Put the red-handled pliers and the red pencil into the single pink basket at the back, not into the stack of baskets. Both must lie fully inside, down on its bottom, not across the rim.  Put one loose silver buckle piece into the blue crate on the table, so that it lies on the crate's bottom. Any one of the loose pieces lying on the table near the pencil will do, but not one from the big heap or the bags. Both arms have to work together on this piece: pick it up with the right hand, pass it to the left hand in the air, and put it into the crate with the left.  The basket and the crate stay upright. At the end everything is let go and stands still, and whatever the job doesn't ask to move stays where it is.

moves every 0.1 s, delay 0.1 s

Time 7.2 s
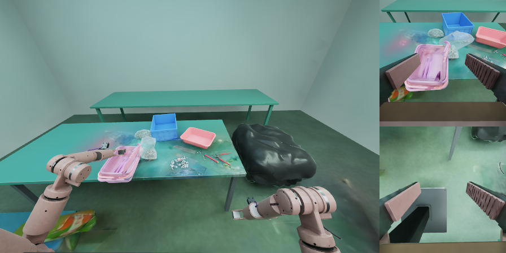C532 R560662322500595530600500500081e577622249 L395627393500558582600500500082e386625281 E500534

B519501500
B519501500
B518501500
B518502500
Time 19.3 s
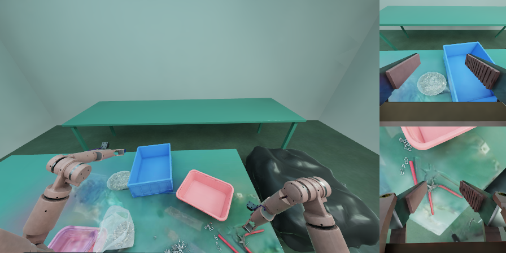C532 R566677318486598514565498576058e601631261 L395630391500558582600500500082e386628279 E500534

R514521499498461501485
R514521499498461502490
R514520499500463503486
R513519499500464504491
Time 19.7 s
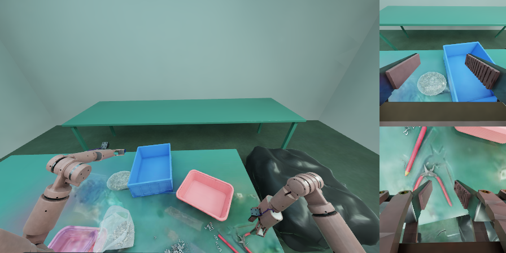C532 R571686318478597502508500600040e618630267 L395630391500558582600500500082e386628279 E500534

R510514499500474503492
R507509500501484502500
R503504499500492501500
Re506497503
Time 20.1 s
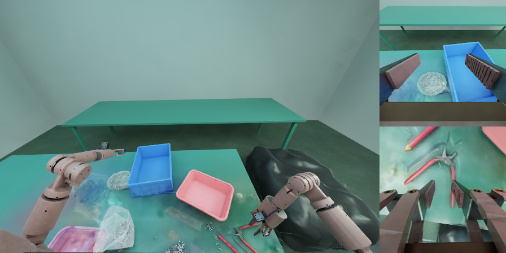C532 R574690318475597495479500598032e627628270 L395630391500558582600500500082e386628279 E500534

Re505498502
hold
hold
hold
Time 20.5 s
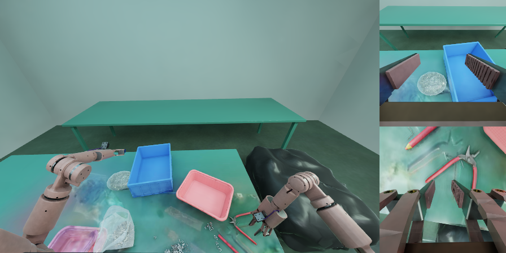C532 R574690318475597495479500598032e628628270 L395630391500558582600500500082e386628279 E500534

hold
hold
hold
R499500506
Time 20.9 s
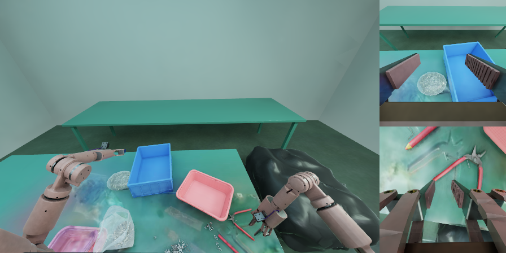C532 R574690318475597494479500598032e627628272 L395630391500558582600500500082e386628279 E500534

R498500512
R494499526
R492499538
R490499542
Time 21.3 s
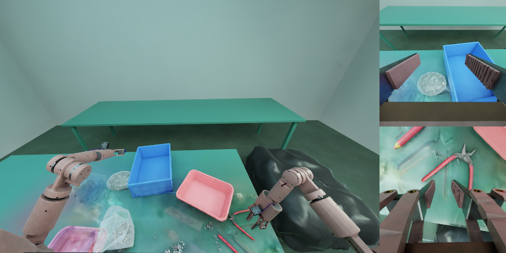C532 R572691328475597494479500598032e624626279 L395630391500558582600500500082e386628279 E500534

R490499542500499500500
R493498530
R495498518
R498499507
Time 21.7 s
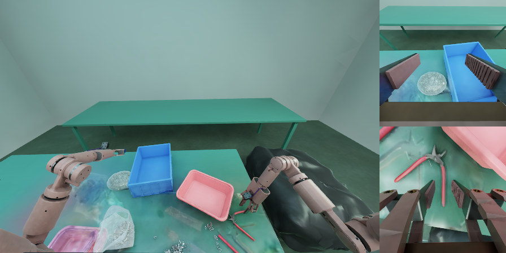C532 R569691342475597494479501598032e619623290 L395630391500558582600500500082e386628279 E500534

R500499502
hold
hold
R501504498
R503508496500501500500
